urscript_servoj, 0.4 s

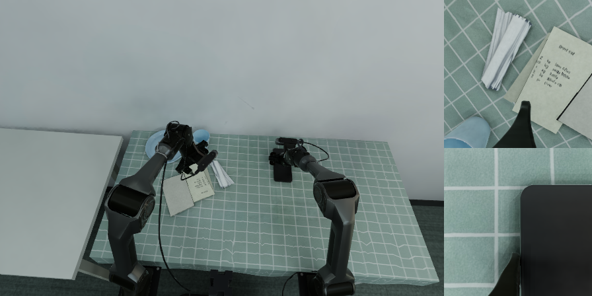R joints 11 127 -83 -13 25 19, 499 -227 13, 47 -2 -88, -5 -100 0, 78. L joints -17 111 -92 -11 71 112, 373 131 147, 3 -21 -98, -77 61 -15, 62. Camera -86 45 964, 56 0 -83, 4 -100 3
servoj([0.2005, 2.2226, -1.4462, -0.2243, 0.4341, 0.3249]) # right
rq_move(55) # right
servoj([-0.3028, 1.9434, -1.6139, -0.1975, 1.2347, 1.9500]) # left
rq_move(97) # left

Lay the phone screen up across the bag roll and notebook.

servoj([0.2010, 2.1717, -1.4660, -0.2016, 0.4983, 0.3022]) # right
rq_move(66) # right
rq_move(94) # left
